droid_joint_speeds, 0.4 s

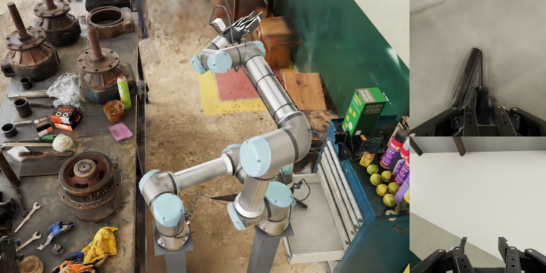R joints 105 -97 84 -50 155 -88, 485 -206 1403, 42 -83 37, -87 -25 43, 56. L joints 20 8 46 -153 -102 -128, 348 -495 221, -14 -22 -97, -84 54 0, 27. Camera -790 202 2138, 67 -10 -73, -15 -99 0

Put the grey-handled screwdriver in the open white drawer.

[0.00, 0.00, 0.00, 0.00, 0.00, 0.00, 0.36, 0.00, 0.00, 0.00, 0.00, 0.00, 0.00, 0.95]
